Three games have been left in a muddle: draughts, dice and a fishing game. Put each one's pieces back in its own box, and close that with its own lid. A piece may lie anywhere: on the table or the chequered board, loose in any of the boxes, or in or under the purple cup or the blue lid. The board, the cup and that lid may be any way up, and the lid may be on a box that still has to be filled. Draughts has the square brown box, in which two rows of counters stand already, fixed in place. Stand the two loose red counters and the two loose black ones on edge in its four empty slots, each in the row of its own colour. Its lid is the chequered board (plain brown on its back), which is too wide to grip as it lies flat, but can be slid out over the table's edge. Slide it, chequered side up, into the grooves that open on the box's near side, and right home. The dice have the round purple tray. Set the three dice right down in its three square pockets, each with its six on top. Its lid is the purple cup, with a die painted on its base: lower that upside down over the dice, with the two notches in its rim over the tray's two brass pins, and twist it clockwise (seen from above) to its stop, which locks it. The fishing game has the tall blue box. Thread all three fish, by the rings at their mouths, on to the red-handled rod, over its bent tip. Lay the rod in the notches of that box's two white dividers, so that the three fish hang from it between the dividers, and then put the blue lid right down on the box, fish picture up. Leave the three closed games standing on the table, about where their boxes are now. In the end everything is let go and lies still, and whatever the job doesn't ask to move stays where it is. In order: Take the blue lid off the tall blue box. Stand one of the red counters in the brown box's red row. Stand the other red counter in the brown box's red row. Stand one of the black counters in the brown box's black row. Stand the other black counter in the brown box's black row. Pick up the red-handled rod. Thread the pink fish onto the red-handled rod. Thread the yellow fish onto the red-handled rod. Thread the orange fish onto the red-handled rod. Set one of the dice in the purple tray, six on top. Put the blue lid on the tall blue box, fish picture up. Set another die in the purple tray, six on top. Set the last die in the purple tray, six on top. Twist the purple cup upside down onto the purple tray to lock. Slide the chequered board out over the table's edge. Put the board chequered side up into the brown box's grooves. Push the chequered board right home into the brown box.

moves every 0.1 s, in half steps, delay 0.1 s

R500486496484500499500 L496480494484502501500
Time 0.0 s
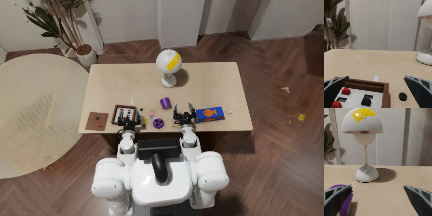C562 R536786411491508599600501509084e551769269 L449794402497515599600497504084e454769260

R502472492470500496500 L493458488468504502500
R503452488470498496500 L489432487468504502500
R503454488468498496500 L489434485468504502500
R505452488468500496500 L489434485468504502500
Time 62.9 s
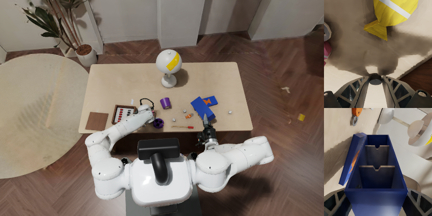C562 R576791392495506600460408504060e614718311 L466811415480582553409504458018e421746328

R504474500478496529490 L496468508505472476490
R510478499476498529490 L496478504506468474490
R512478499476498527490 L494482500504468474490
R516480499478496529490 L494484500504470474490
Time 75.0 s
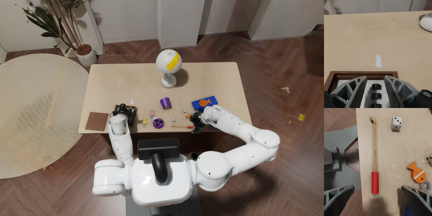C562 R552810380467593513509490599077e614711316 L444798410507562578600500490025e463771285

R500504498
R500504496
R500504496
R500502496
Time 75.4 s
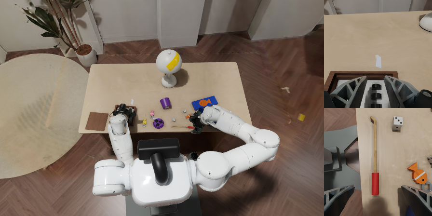C562 R552810380467594513509490599077e614711316 L444798410507562578600500490025e463771285

R500500498
R500500500
R498508500498498498460
R496516500498498498460
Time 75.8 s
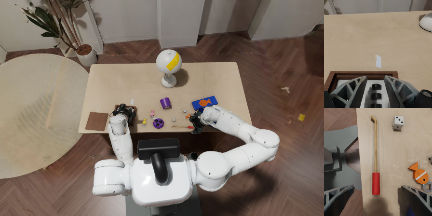C562 R552811380467594512508490599055e613712317 L444798410507562578600500490025e463771285

R494518500498498500460
R498514500500500500472
R498512502500500500484
R498514500500500500495
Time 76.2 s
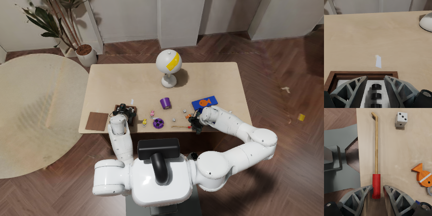C562 R551814380468594512508491599018e613713318 L444798410507562578600500490025e463771285

R496514500
R498510500
hold
hold
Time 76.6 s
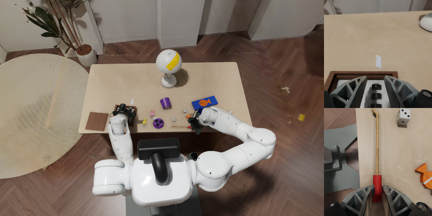C562 R551816380468594512508491599018e612714319 L444798410507562578600500490025e463771285

hold
R498500500500500500488
R500498500500500500488
R500498500500500500494
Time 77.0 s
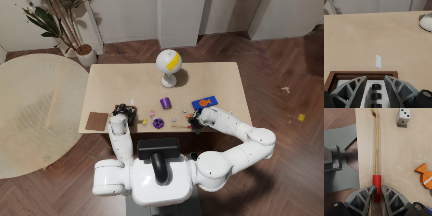C562 R551816380468594512508491599012e612714319 L444798410507562578600500490025e463771285

R500498500500500500494
R500500500500500500494
hold
L504496504e498500502
L511482515506502500500e492500504
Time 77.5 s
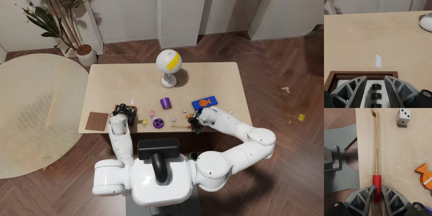C562 R551816380468594512508491599012e612714319 L445797411508562578600500490025e462771286

L522462529512506501500e484502507
L532444540518508503500e477502513
L543428549522508503500e471502516
L557420549524510503500e465502518
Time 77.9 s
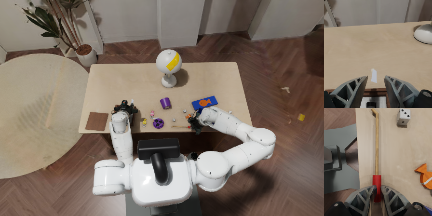C562 R551816380468594512508491599012e612714319 L451788417510553584599501487025e458771288

L569412548526512502500e459500522
L580410543526512500500e455498523
L586416535524512497500e450496527
L591428523520512497500e446494527
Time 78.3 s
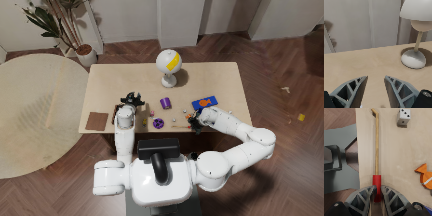C562 R551816380468594512508491599012e612714319 L467769427518535592598502480025e448771293

L592444509516512497500e444490527
L590462497510512495500e444488527
L583486489502510494500e442484527
L573508480496508496500e442482527
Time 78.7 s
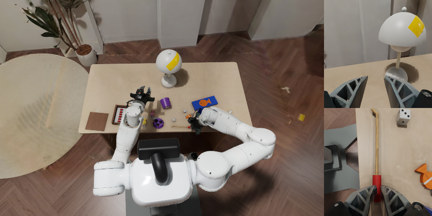C562 R551816380468594512508491599012e612714319 L482762427525529592597498475025e439769298

L560530472492504500500e444480525
L546552463486502501500e445478521
L533568458480500503500e447476519
L515578455478498507500e451476517
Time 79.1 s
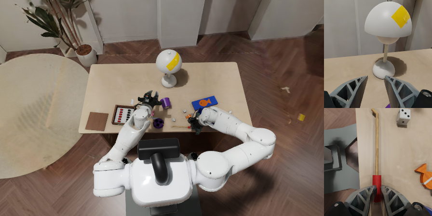C562 R551816380468594512508491599012e612714319 L492774419525540588597494475025e427764303

L499584452477496511500e455476515
L487586449475494511500e457476511
L479580449475494511500e463478510
L475570454479494513500e470480506
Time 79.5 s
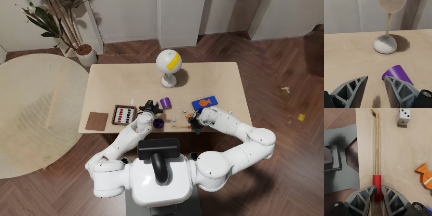C562 R551816380468594512508491599012e612714319 L489791410518556581598496481025e420760305

L474558460483494511500e476484505
L478544469488496507500e480486503
L483528481492498506500e488492501
L492510492e496496502
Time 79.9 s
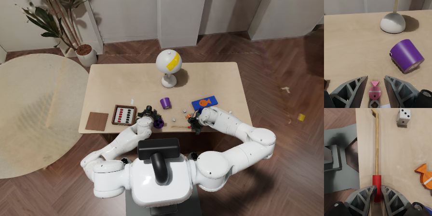C562 R551816380468594512508491599012e612714319 L485798405513563577599499484025e416757306

L498504496
L498502496
L498504496
L498504496
L498504496
hold
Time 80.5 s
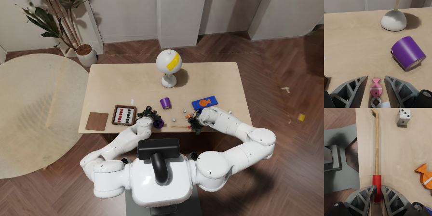C562 R551816380468594512508491599012e612713319 L485798405513563577599500484025e416757306

hold
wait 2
R500472500500506500490 L500522494500500500513
R500442500500510500490 L499546490500500500513
R492430504502522502490 L498568494498500502508
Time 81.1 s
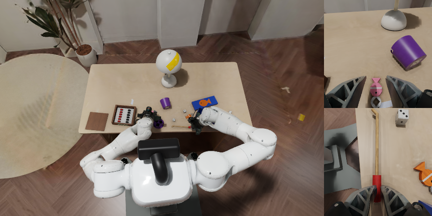C562 R552811380469594512512491599012e613712317 L485802404513563577599500484036e416758305

R486434503502534502490 L498574504
R480438499502536502490 L502544504
R476438499502536502490 L500516500
R472440498502536502490
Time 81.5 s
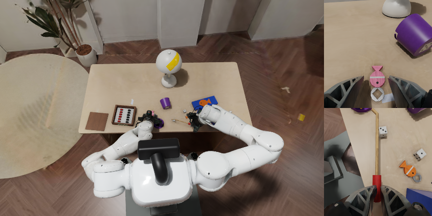C562 R548797380473594522542491590012e616709312 L484811404512564576599501484037e417758305

R472444496502536502490 L504500500
R482466497500520500490 L504500500
R484470497500516500490
R482468497500522502490
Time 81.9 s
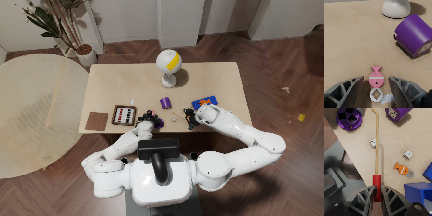C562 R545789380477594527558491581012e616709312 L485811404512564576599501484037e418759305

R478466497502520502490
R486480497502510500490
R488484497500508500490
R492484498500512500490
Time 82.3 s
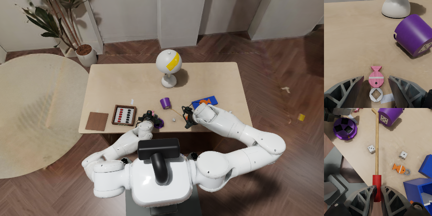C562 R543785379480594529566491575012e616709312 L485811404512564576599500484037e418759305

R490480501502510500490
R490484499500508500490
R492484500500508500490
R492484500500508500490
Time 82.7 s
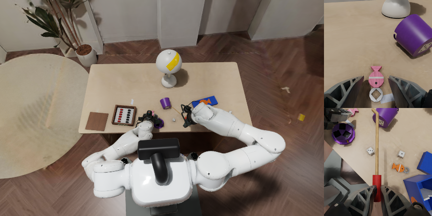C562 R542782380482593531571491569012e616708313 L485811404512564576599500484037e418759305

R492484500502508500490
R492488500
R494494500
R496498500e500488504
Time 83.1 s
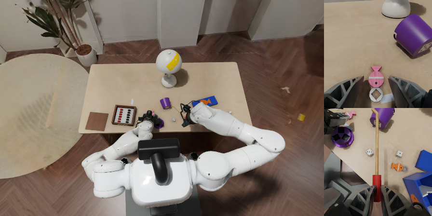C562 R541780379483593532574490567012e615707314 L485811404512564576599500484037e418759305

Re500488504
hold
hold
hold
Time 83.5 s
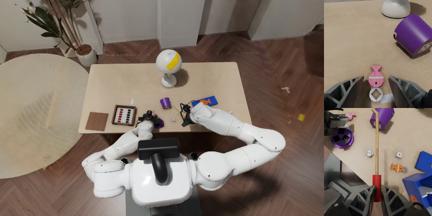C562 R541780380483593532574490567012e615706314 L485811404512564576599500484037e418759305

hold
L502506504
L502512508
L502514508
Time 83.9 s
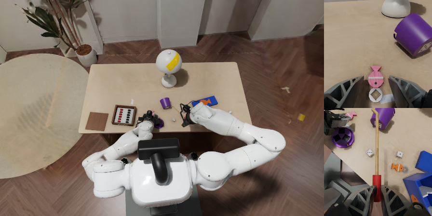C562 R541780379483593532574490567012e615706315 L485813405512564576599500484037e418759305

L499510510
L502508508
L500510508
L502510508
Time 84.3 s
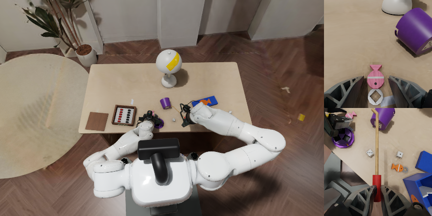C562 R541780379483593532574490567012e615706315 L485816406512564576599500484037e419759306

L500504506
L500498504
hold
hold
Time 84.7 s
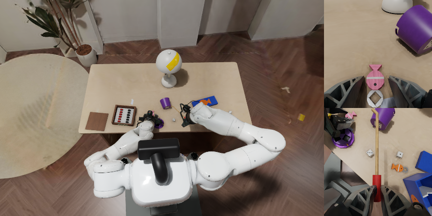C562 R541780379483593532574490567012e615706315 L485816406512564576599500484037e420759306

L500498502502498500478
L500498502500498500478
L500500500500500500487
L498500500500500500490
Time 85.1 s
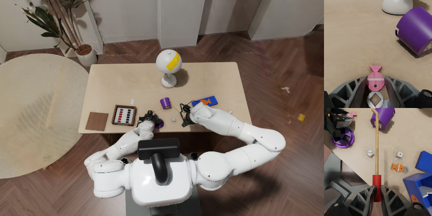C562 R541780379483593532574490567012e615706315 L485816407512563577599500485026e420759306

L498500500500500500490
L498500500500500502490
L498476500496496498490
L500452500492494494490
L504446506487490485490
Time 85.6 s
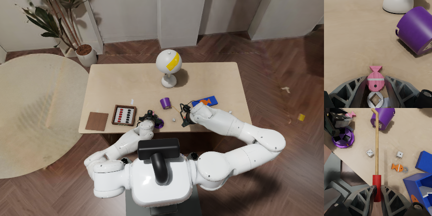C562 R541780379483593532574490567012e615706315 L485812406511566574599498487026e421760307

L506458508479484479490
L511462513477482475490
Re500486504 L515462513477482475490
Re500482504 L513466515475482476490
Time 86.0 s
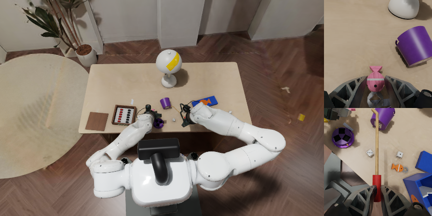C562 R540780379483593532574491567012e615706315 L487806406515576563598481500026e424760309

L515468515475482476490
L513470517477480477490
L515470515477482477490
L517472515475482474490
